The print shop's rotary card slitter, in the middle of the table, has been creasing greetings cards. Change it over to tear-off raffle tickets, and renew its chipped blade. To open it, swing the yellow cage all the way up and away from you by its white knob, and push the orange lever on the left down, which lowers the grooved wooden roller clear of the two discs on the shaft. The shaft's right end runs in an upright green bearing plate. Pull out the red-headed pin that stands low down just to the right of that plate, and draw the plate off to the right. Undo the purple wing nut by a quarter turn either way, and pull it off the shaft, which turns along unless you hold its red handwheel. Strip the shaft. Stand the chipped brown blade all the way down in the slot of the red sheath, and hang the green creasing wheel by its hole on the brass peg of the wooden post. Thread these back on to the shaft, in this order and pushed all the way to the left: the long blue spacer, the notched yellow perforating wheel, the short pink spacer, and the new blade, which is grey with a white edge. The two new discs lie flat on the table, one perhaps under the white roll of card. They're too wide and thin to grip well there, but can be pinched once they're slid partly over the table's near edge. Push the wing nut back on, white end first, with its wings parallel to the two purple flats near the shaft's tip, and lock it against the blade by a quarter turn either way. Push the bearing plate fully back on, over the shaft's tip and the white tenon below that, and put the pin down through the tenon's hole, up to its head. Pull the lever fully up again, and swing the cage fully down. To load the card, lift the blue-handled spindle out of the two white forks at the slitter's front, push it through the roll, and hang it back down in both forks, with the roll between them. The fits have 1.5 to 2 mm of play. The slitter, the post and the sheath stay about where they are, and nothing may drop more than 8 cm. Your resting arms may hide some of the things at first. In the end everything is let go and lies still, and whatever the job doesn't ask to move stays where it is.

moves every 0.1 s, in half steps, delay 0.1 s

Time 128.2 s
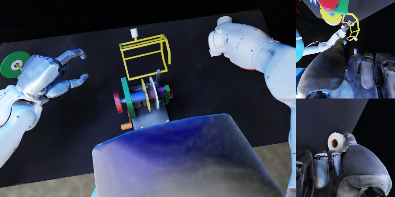C576 R581697372477584550405469509060e581600283 L453636309569558543499442581043e393603202

L516446562548532555500
Re481490504 L544466554539534559500
Re478488506 L566484548530534563500
L585500542523532568500
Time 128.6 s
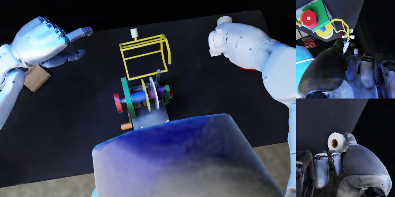C576 R581697372477584550406469509060e580600284 L459627322551571548548430553043e397607217

L596512538518528571500e531454600
L596514532515522568500
L592518527511516566500
L585520522509512557500
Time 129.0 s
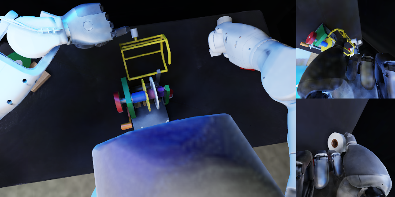C576 R581697372477584550405469509060e579599284 L478631330517585551586462534043e404601237

Re483492503 L576516520508510551500
Re483492503 L543510511505506527500
L512494502503502505500
hold
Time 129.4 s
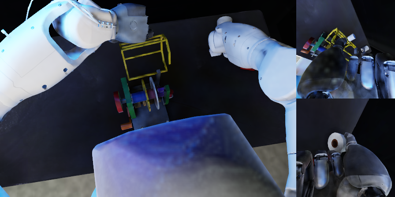C576 R581697372477584550405469509060e578599284 L491634333496584554595487527043e414590250

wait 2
L497526516
L496552532
L499542524500502502500e519486516
L501524515e514478513
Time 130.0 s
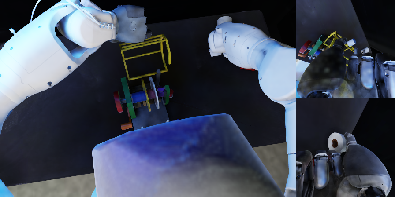C576 R581697372477584550405469509060e578599284 L490641337495584554595487528043e416590252

L501506506500500500467
L502502500500500500467
L502500500500500500490
hold
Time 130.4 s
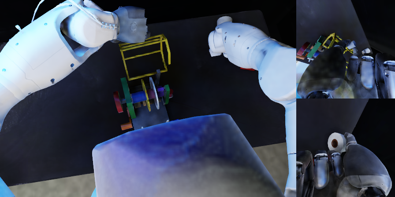C576 R581697372477584550405469509060e578599284 L490643338495584553595488527017e417588253

hold
hold
L500500500500500500507
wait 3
L503488484498500500500
L508476471495500497500
L511470457493500496500
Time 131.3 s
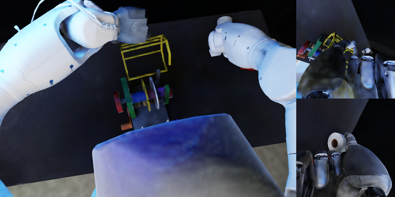C576 R581697372477584550405469509060e578599284 L490641336495585553595488528018e416586252

L513468447490500498500e487450483
L517470438489500496500e488440481
L518472430489500496500
L520482424486500497500
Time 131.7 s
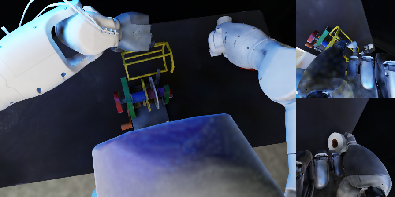C576 R581697372477584550405469509060e578599284 L494635323497589546595488529018e413579249

L520490424488502498500
L520502424489500496500e488472479
L520510424487500495500e490472480
L519518426486502497500
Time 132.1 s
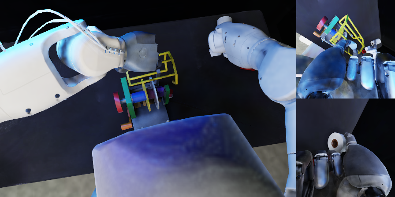C576 R581697372477584550405469509060e578599284 L498634307500593538595488530018e410575244

L519526426487500495500
L518536430487500495500
L518544434486500497500
L514548442486500497500
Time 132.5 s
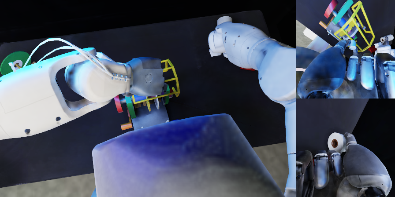C576 R581697372477584550405469509060e578599284 L502640292502596529594489531018e408576242

L512550451489500496500
L510546463491500496500e503508507
L508540473492500498500e505506507
L504532480494500499500
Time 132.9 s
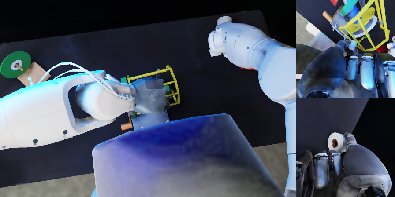C576 R581697372477584550405469509060e578599284 L505650282505598521594489532018e408579243

L503530484494500499500
L503528486
L502526488496500499500
L502520492
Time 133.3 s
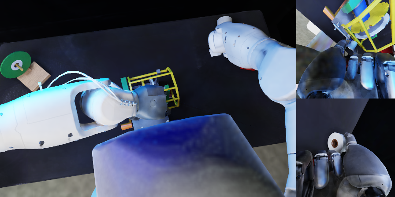C576 R581697372477584550405469509060e578599284 L505656279505598518594489532018e408582244

L501514494496500499500
L500508498
hold
hold
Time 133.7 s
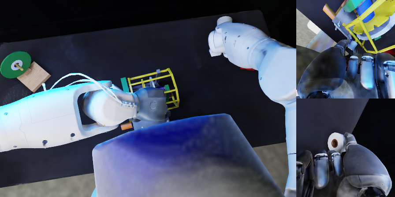C576 R581697372477584550405469509060e578598284 L506659278506599516594489532017e409583245

hold
R495466497500496502490 L500500500500500500526
R489434492500492502490 L500500500500500500526
R462420478502470500490 L500500500500500500512
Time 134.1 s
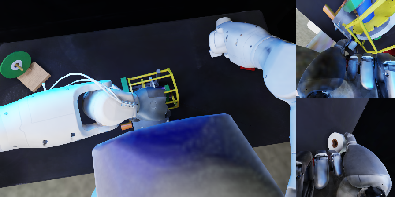C576 R579694370475584547406468508060e579593284 L506659278506599516594489532031e409583244

R432430453500448502490
R425434448499444504490 L492458498498496498500
R427436446497444504490 L486418497498492498500
R427434446497444504490 L460410526493468493500
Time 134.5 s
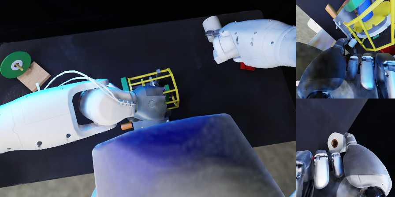C576 R563680359457584532411465472060e584573281 L505653278506599515593489534037e407582241

R428436444497444504490 L437414550486448487500
R430438445497444505490 L426416554481438484506
R427438446497444505490 L422418551477432481506
R427440446497446504490 L424428550471428482520
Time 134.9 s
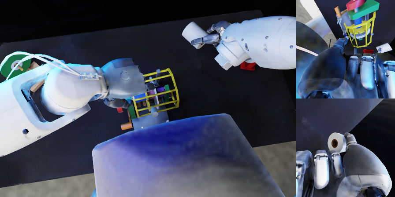C576 R545667345444583506433460437060e584558276 L491634287512599506570487570041e399579228

R428440444497446504490 L429438549465426481518
R428440444497446505490 L443456552460430484525
R426440444497444505490 L454472556456432485518
R425442446497444504490 L477494565451438482516
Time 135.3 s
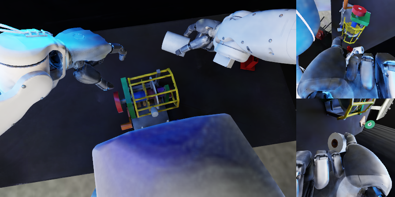C576 R527654331445581478469456416060e581549271 L477622299527595488520506598071e397579224

R425442446495446505490 L491512572445442481510
R432446451495452505490 L509528567447456481505
R441454459497458504490 L522536564453468480500
R446470473497474504490 L516522534476486489500
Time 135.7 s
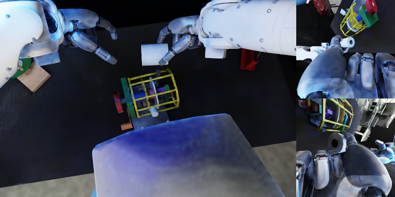C576 R510642318457578455507453412060e576545269 L476625315550580468486545588083e403576236

R450482484498488502490e485504503 L507506506e513476509
R453492490e489508506 Le508470500
R454498495 L502494502
R476500499
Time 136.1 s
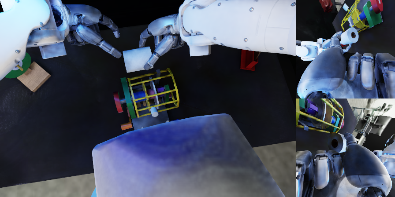C576 R499639314462578450517452414060e573545269 L477627318553577464484550585083e407573240

R499500504
R505500505
R503500505
R499498504
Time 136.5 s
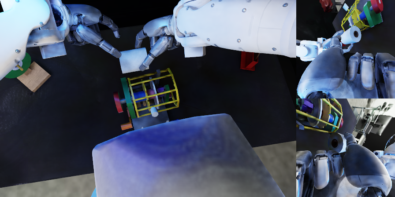C576 R497639314462578450516452414060e571546270 L477627318553577464484550585083e407573240

hold
hold
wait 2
L512522490
L526542481
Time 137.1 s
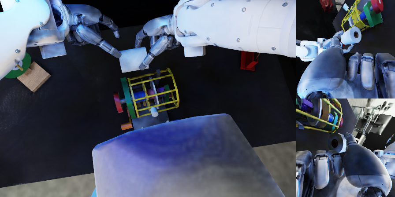C576 R497639314461577450516452414060e571546270 L478628317554577464485550585084e407574240

L527548477500498500500
L527548479
L517534485502498500500e505488503
L510520490e508480502
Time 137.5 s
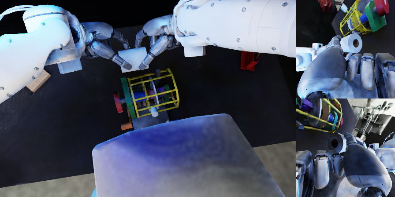C576 R497639314461577450516452414060e571546270 L484637313554576465484550585084e407576241

L504506499500500498460
L500502500500500500460
L500502498500500500460
L500502500500500500460
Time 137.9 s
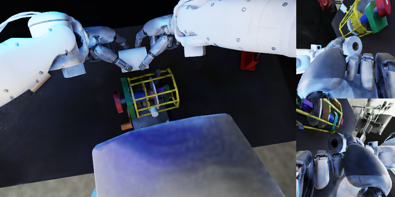C576 R497639314461577450516452414060e571546270 L485639312555576466484550585059e408574241

L500500500500502500460
L500500500500502500460
hold
hold
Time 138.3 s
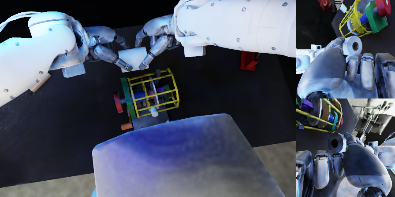C576 R497639314461577450516452414060e571546270 L485639312555576466484550585059e408574241

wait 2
R500500500500500500530
R500500500500500500530
R500500500500500500521
hold
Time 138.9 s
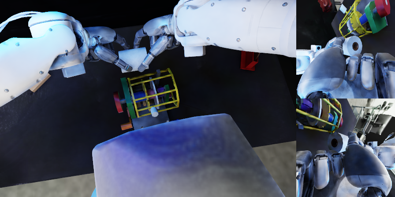C576 R497639314461577450516452414082e571545269 L485639312554576465484550585059e408574241

hold
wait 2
R519472518
R535444538500500502500
R567466534489504516500
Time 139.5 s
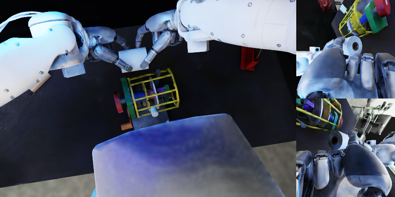C576 R499635317461577450516452414084e573545269 L485639312555576465484550585059e408574241

R596498520476506526500
R604534503475506523495
R598558489476504520495e580560516
R585574474478506516484e577566514
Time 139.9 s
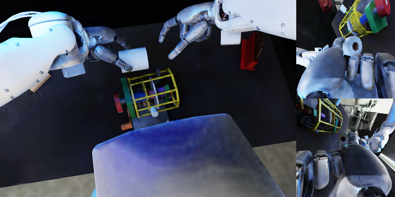C576 R519637320449561440522442422082e588552271 L485639312555576465484550585059e408574241

R574580466481508514486
R560586455483508515484
R548590446485510515489
R534590435486516518486e569578490
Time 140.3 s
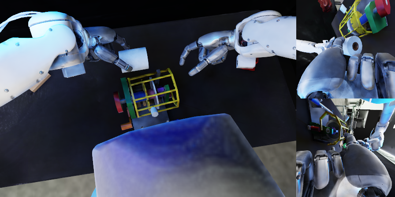C576 R534655311439546436525434429057e601566273 L485639312555576465484550585059e408574241

R521590429489518516490e573586480
R509588424489522516494
R496584420488526518500
R489570426491524516500
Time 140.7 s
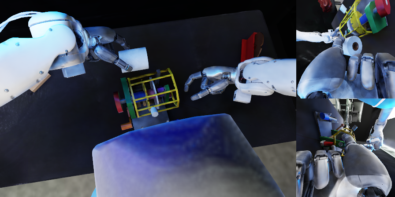C576 R538674295425532443523431431042e613582270 L485639312555576465484550585059e408574241

R483556433493522513500e537574471
R480550439493522513500e538576465
R483548441491522513500
R490526467496510507500
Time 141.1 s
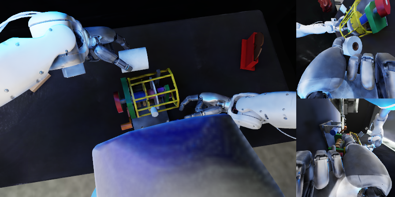C576 R534687281413520455519430432041e619596265 L485639312555576465484550585059e408574241

R499506494
Re507504493
Re507504493
hold
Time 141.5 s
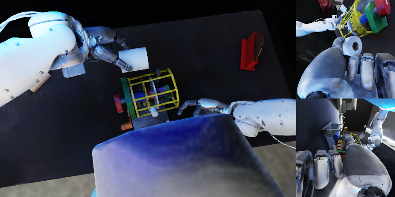C576 R533688279411518457519430432041e619600264 L485639312555576465484550585059e408574241

hold
hold
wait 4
R476506487498502498500
R452510476
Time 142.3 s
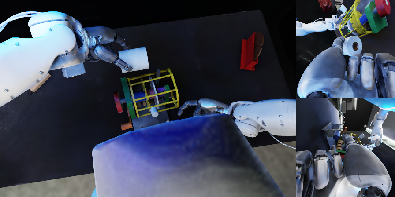C576 R532689278411518457518429432041e619601264 L485639312555576465484550585059e408574241

R461508482
R478504489e509522486
R491502496500500500460e514518480
R502502498500500500460
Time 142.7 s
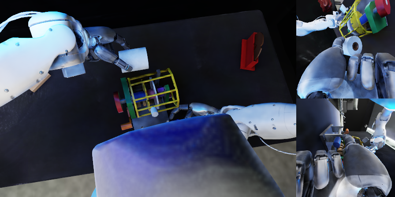C576 R525690275411518458518429432029e618604264 L485639312555576465484550585059e408574241

R500500500500500500486
R498500498500500500486
R500500498500500500486
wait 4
R500474500
R500450500
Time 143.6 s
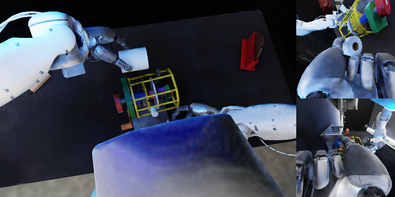C576 R525689275411518458518429432017e620604263 L485639312555576465484550585059e408574241

R538440504491496502490
R574436507481492504490
R588434518479494504490e559462420
R593434523479494504490e553474419
